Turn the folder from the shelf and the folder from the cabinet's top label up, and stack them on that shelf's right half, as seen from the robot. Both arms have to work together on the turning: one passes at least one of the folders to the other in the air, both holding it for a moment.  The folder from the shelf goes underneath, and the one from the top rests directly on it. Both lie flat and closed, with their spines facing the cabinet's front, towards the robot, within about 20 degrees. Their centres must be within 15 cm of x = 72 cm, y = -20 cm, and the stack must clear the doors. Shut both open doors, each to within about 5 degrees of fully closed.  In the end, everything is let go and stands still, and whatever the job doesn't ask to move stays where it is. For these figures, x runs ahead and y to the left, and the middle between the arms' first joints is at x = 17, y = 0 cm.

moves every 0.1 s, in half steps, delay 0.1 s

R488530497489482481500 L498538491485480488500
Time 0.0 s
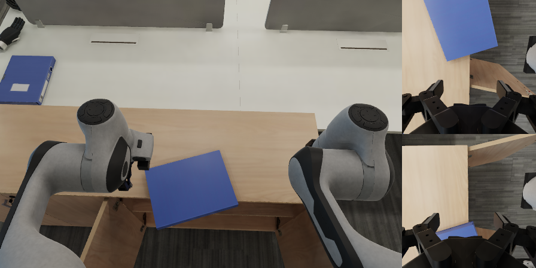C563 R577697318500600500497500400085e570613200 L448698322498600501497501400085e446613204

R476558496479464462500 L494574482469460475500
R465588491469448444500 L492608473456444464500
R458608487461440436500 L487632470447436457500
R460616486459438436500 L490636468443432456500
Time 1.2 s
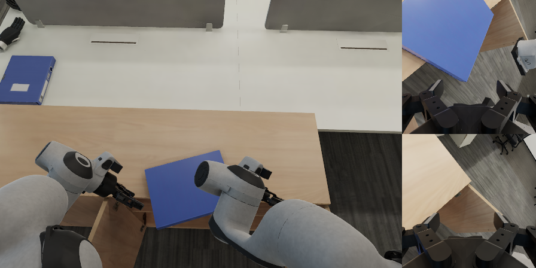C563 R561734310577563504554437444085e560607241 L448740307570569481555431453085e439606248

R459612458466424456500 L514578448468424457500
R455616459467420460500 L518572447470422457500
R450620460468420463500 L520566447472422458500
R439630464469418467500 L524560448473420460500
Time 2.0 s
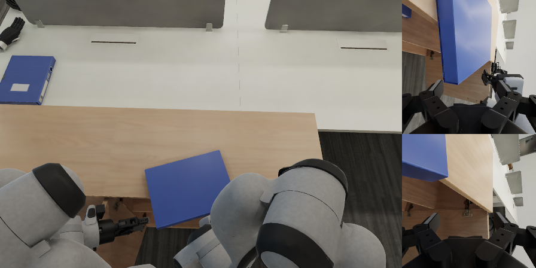C563 R542767300567547558546413517085e539626278 L453757294588540527538408512085e427614271

R399670474480426482500 L501504502501492496500
R398670470483430485500 L500502506501494496500
R397668467487432486500 L499502504
R398666461490434489500
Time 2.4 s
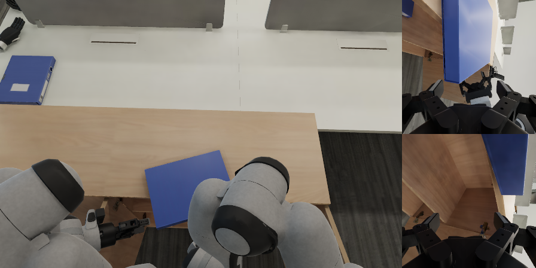C563 R526790295543551575530414541085e522647285 L453757294587539530536408513085e425616273

R397662459492434490500 L499504498
R397662453494434490500 L499506496
R398660449498436493500 L499504498
R430616465500456494500
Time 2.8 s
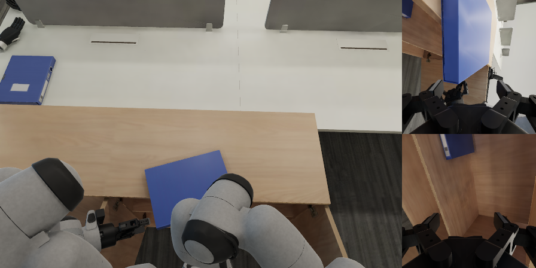C563 R509812288517554582513416553085e509666282 L454757294587538531535407513085e425616274

R463574484502474494500
R485538500503488495500
R493516513503494497500
R494506515501496496500
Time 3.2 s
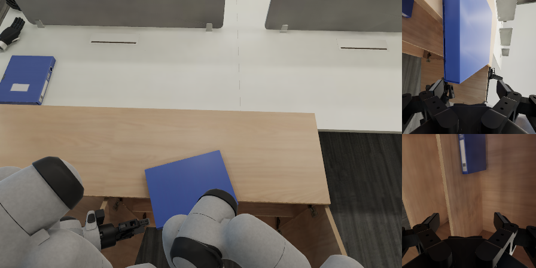C563 R505821284510554584508416553085e503676278 L453757294587538531535407513085e424616275

R497506512501496496500
R500506506
R501506502
R502506499
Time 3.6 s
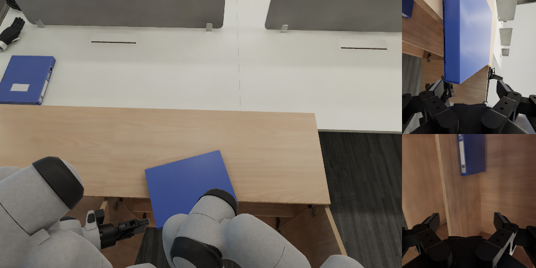C563 R504821286509553584505415553085e503676278 L453757294587538531535407513085e424616275

R502506499
R502506499
R502504499
hold
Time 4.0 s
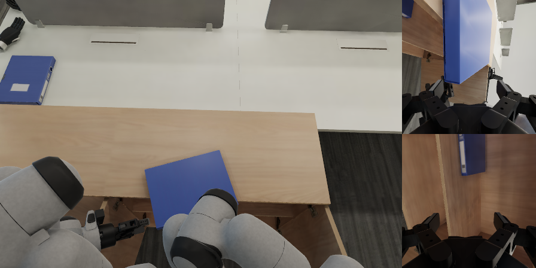C563 R505821286509553584505415553085e503677278 L453757294587538531535407513085e424616275

hold
hold
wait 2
L503528503505502489500
L504556507510502478500
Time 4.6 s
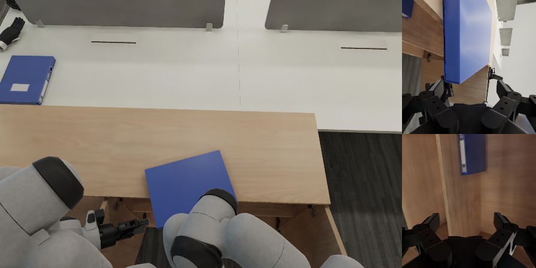C563 R505822286509553584505415553085e503677278 L453757294588537531535407512085e423619278

L512574511508502475500
L516592508507504475500
L531582506503504482500
L541562511501504488500
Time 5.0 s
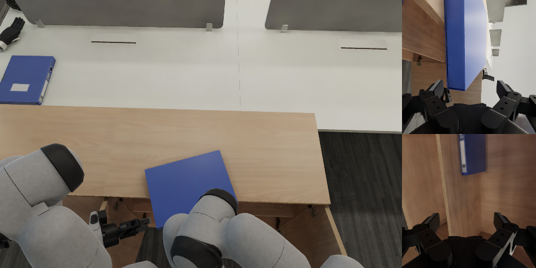C563 R505822285509553584505415553085e503677278 L456765296591525532524403508085e417629289

L547540516502502494500
L548522521
L548514523
L549514519
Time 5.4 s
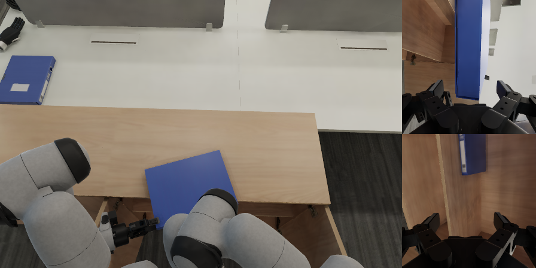C563 R505822286509553584505415553085e503677278 L463769299592522533520402507085e416638297

L537514510
L527514499
L515514491499504504460
L509514490498504506460
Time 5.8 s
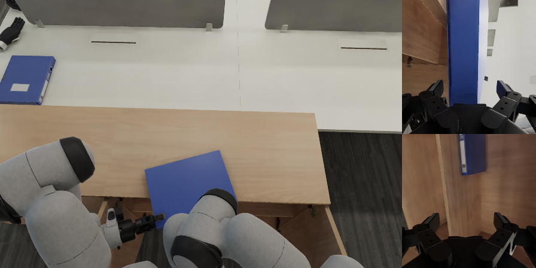C563 R505822286509553584505415553085e503677278 L467770301592521533519402507083e417638298

L507514489498502506460
L507514489498502506460
L507512489497502503460
L504512491497504503460
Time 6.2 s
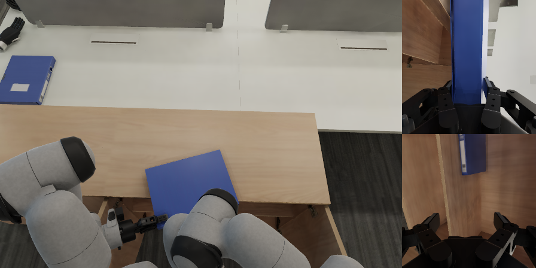C563 R505822286509553584505415553085e503677278 L468769301592520533519402507040e417638298

L500516492498504506460
L500516494498504506460
L500516494498504506460
L498516493498504506490
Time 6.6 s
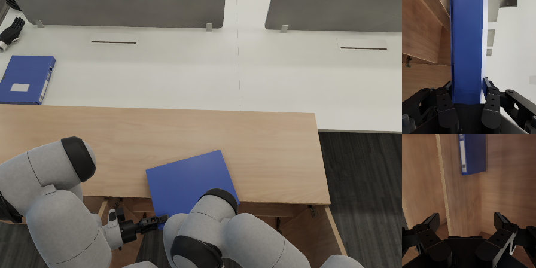C563 R505822286509553584505415553085e503677278 L468769301592520533519402507040e417638298

L498516493498504506490
L498516493498504506490
L498516493498504506490
L498516493498504506490
L498516493498504506490
L499486498502504494490
L498458501506504485490
L490424522500504475490
L483392541494502466490
L465356580477500461490
L449332609462498461490
L435312622450500469490
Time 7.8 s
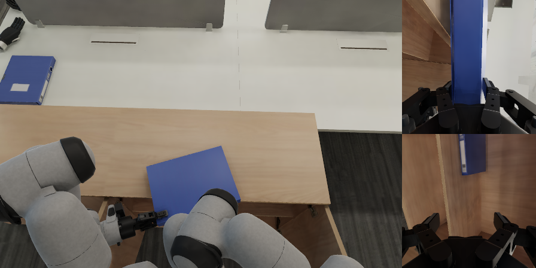C563 R505822285509553584505415553085e503677278 L466761308594512532507402517040e419634294

L433300623443502473490
L437296614436502475490
L442296603431502478490
L445300591424500480490
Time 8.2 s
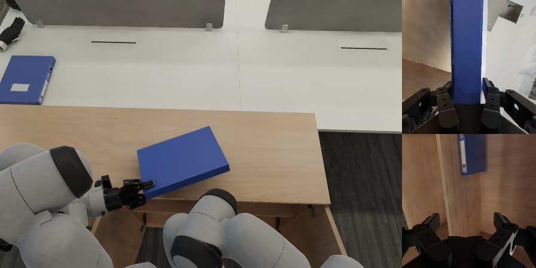C563 R505822285509553584505415553085e503677278 L456740328594513530497412548040e425620281

L445304583422498482490
L447308577415496484490
L448314571410494487490
L454332565405492490490
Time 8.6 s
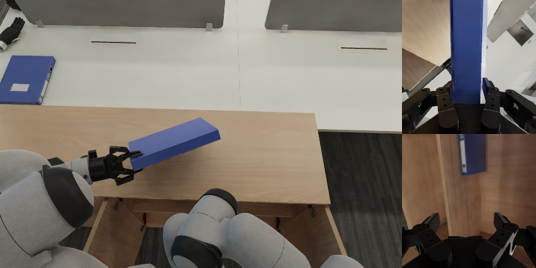C563 R505822285509553584505415553085e503677278 L448717344594519528489440580040e432612267

L457348561403490491490
L466384551402488489490
L472414542402486487490
L481456532402484479490
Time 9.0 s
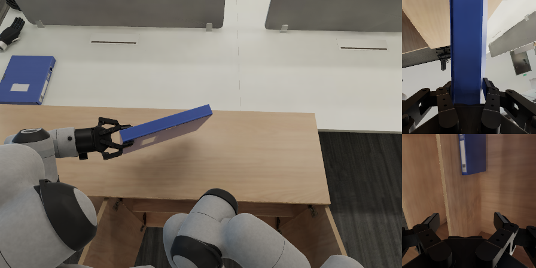C563 R505822285509553584505415553085e503677278 L444700357593527525479485597040e434609262

L485486525401484474490
L488520524401484468490
L487540526402484462490
L491552529404482455490
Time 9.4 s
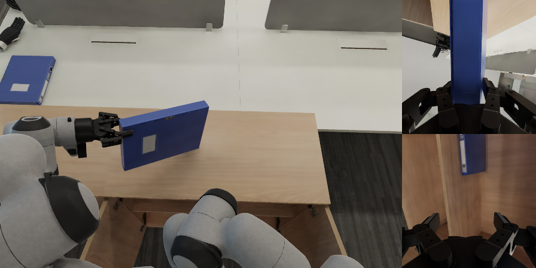C563 R505822285509553584505415553085e503677278 L444703362593528523468534589040e433612268

L491554529407482451490
L491558527408482447490
L489558526408482447490
L485560525409482445490
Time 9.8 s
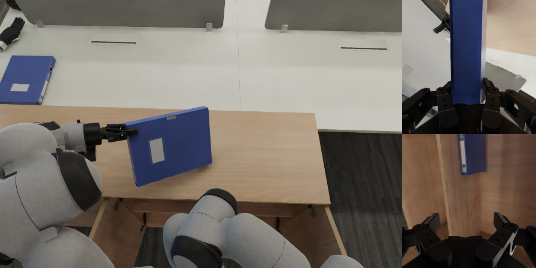C563 R505822285509553584505415553085e503677278 L445718367595519524470575559040e430620282

L483560525409482443490
L481558526412482440490
L477558525413482438490
L475526516438490451490
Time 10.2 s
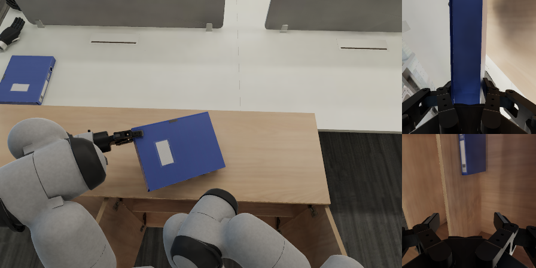C563 R505822285509553584505415553085e503677278 L446734371595509531485598515040e426630294

L473492509465496466490
L471462507486500476490
L471440507492502482490
L474434504496502483490
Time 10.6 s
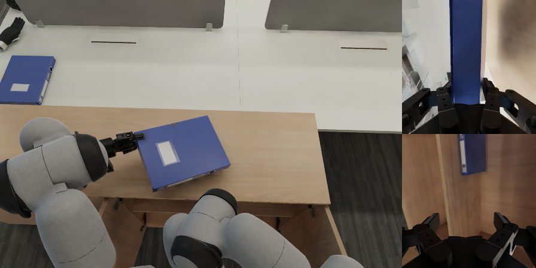C563 R505821286509553584505415553085e503677278 L446741372594506532493600502040e423637300

L475436502496502483490
L480446497497502487490
L487462493496502491490
L499478489
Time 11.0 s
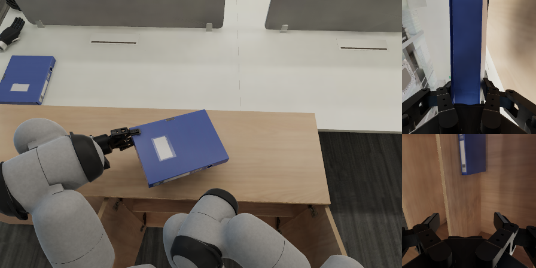C563 R505821285509553584505415553085e503677278 L442735373594500533500600501040e422637299

L507490487
L511498490
L508502492
L506502493
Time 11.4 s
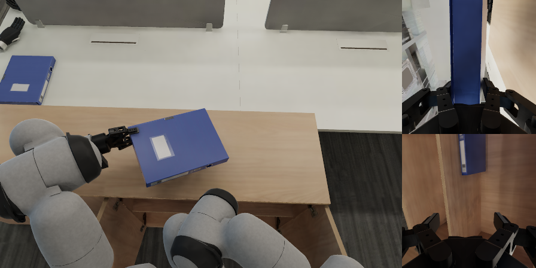C563 R505821285509553584505415553085e503677278 L442733373595499531501600500040e421636298

L502502494
L501502496
hold
hold
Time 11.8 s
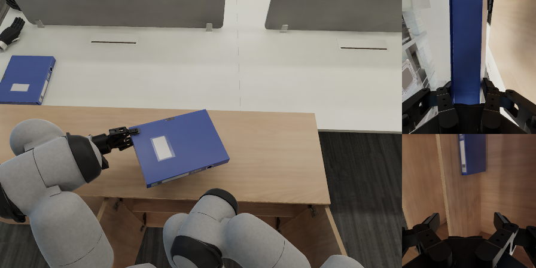C563 R505821285509553584505415553085e503677278 L443733372595499531501600500040e421636298

hold
hold
L498504501
L499504502
L499504502
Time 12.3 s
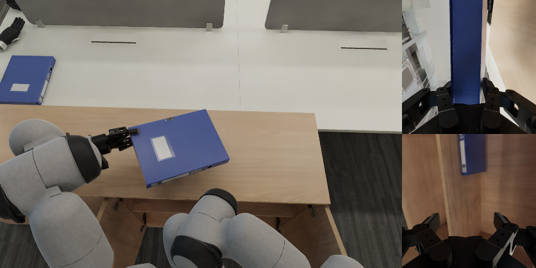C563 R505821285509553584505415553085e503677278 L443733372595499532501600500040e421635298

L501504502
hold
hold
hold
hold
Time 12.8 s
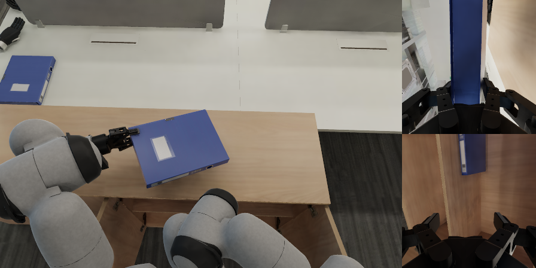C563 R505821285509553584505415553085e503677278 L443733372595500531500600500040e421635298

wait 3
R505504503500504500500e500502500
R522514512499514498500e499508502
R543530524499532496500e500516506
R567548538497552495500e502528509
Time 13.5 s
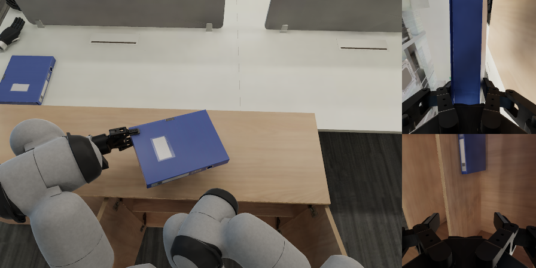C563 R507822286514553584506415553085e503677279 L443733372595500531500600499040e422635298

R576568549498570499500e503542513
R579586554499586504500e506556516
R573600552501596511500e506570518
R562614549506602518500e508582518
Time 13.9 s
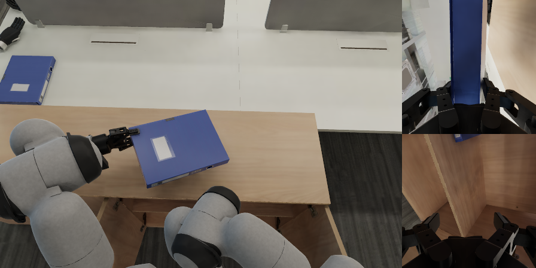C563 R520828293545554571526416548085e504679280 L443733372595500531500600500040e422635298

R541622548510604523500e510590519
R519624553515602531500e510594517
R495624561518598536500e512592516
R473616572521588540500e513586514
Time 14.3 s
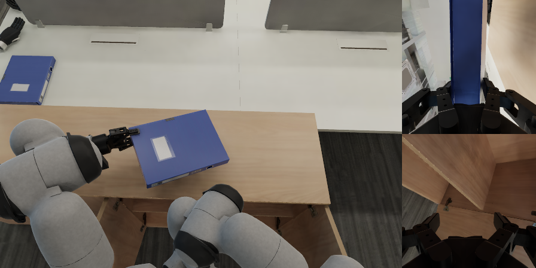C563 R525840300569560541556420522085e506686283 L443733372595500531500600500040e422635298

R459604580522578541500e514580510
R453590579523564537500e513572507
R455576569521550530500e510564503
R467560549517534521500e506554500
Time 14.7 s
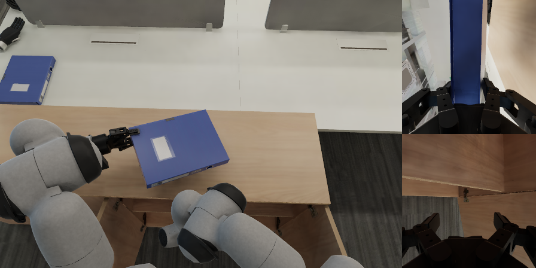C563 R519850311568570522573432491085e508692285 L443733372595500531500600500040e422635298

R480548528511518513500e503546495
R491538512509508506500
R497532505505504503500
R499528504
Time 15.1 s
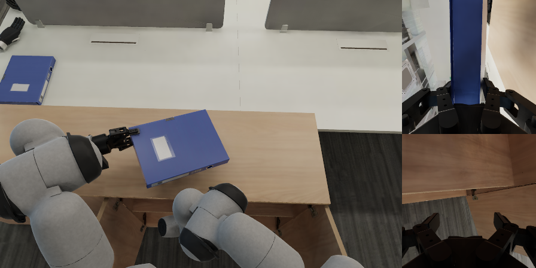C563 R516853314566573519575437483085e508695286 L443733372595500532500600500040e422635298

R498526506
R498526508
R498524508
R500518508
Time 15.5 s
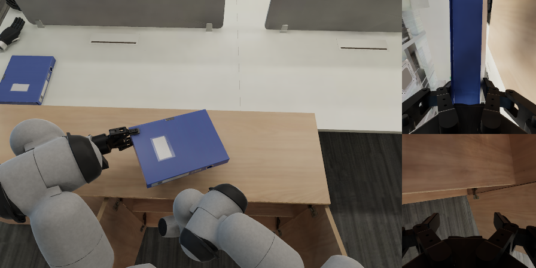C563 R516855314565573519576437482085e508696286 L443733372595500532500600500040e422635298

R499510504
R498502501
R496496501
R498494501
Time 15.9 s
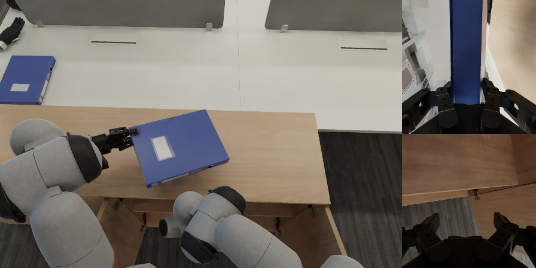C563 R516857314565573520576437481085e508699285 L443733372595500532500600500040e422635298

R500494500
R504494501
R504494499
R502494499
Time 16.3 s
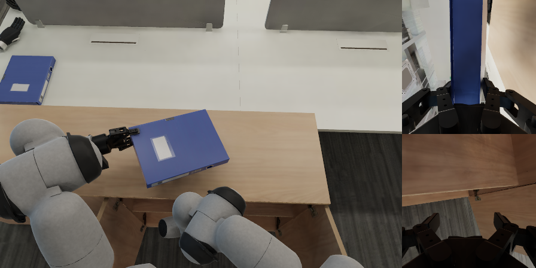C563 R516857315565573520576438481085e508699285 L443733372595500532500600500040e422635298

R502494499
R503494497
R503494497
R503494497
R503494497
R503494497
R503494497
R503494497
R501496498
hold
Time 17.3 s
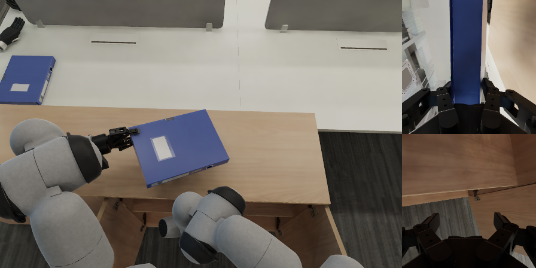C563 R516856314565573520576437481085e508698285 L443733372595500532500600500040e422635298

hold
hold
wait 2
R491514533513510505500
R481526565528518511500
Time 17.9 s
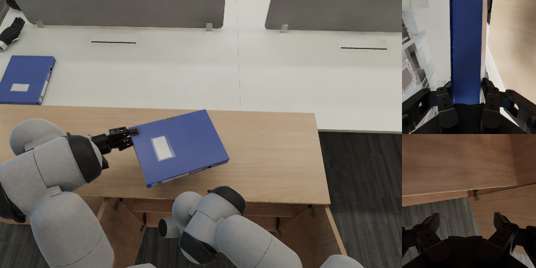C563 R516856315565573520576438480085e508698285 L443733372595500532500600500040e422635298

R471536598541524519500
R463548619546524522500
R460554624547522525500
R458556623547520527500
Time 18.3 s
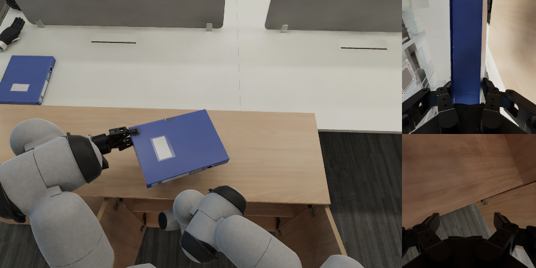C563 R513857329562574526576451458085e509701286 L443733372595500532500600500040e422635298

R454548622546518529500
R452540622546516529500
R448528623544516530500
R446520622543516532500
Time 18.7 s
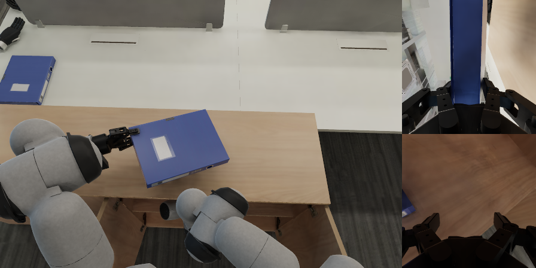C563 R509859346556575535575473440085e511707286 L443733372595500532500600500040e422635298

R455520587531508523500
R466522551519502513500
R476526521509498506500
R482526508505496505500
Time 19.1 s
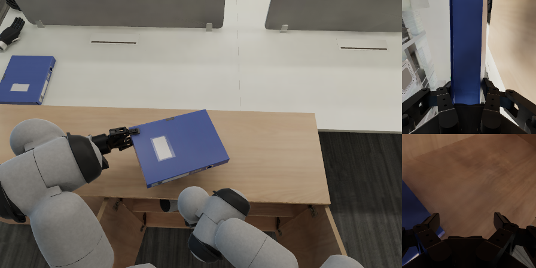C563 R505859356552575541573486433085e513711286 L443733372595500532500600500040e422635298

R484524506505496503500
R485522509505496503500
R485518509503496503500e509526498
R485512511503496503500
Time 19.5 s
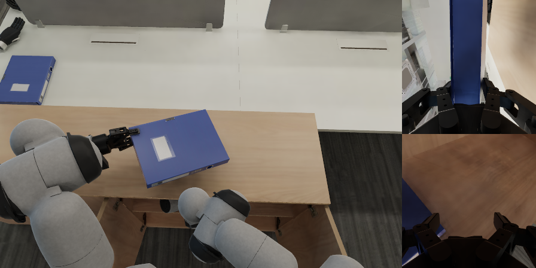C563 R505861356551575541573487433085e513713286 L443733372595500532500600500040e422635298

R489504510
R492498508
R498494508
R501494504
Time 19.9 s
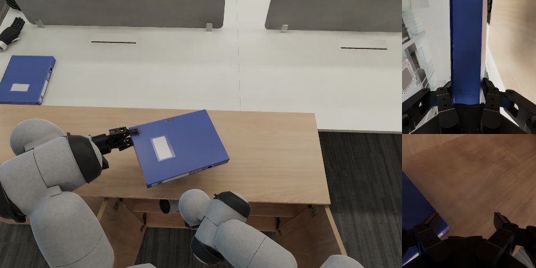C563 R503862357550576543574489434085e514716285 L443733372595500532500600500040e422635298

R503494503
R504496501
R502496499
R502496499
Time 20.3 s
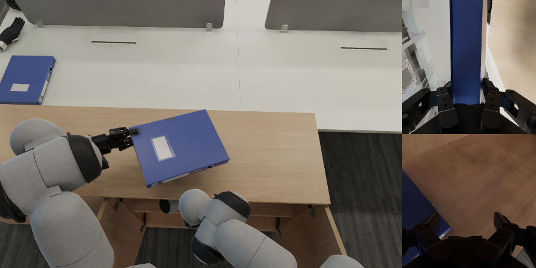C563 R503862358549575544574489434085e514716285 L443733372595500532500600500040e422635298

R503496497
R503498497
R503498497
R503498497
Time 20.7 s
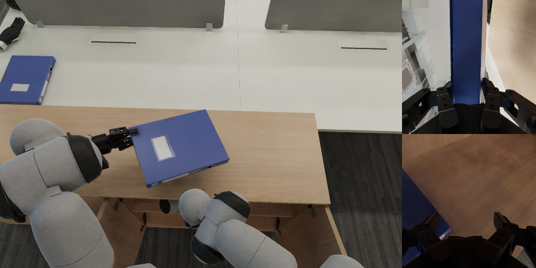C563 R503862358550575544575489434085e514716285 L443733372595500532500600500040e422635298

R501498496
R502498494
R500498494
R500498494
R501496496
R501496498
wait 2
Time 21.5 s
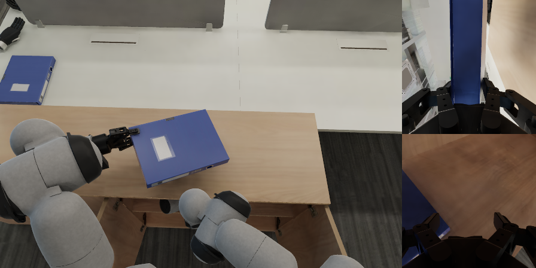C563 R503862357550575543574489434085e514715286 L443733372595500532500600500040e422635298

hold
hold
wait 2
R498504506497498505500
R497510512493496511500
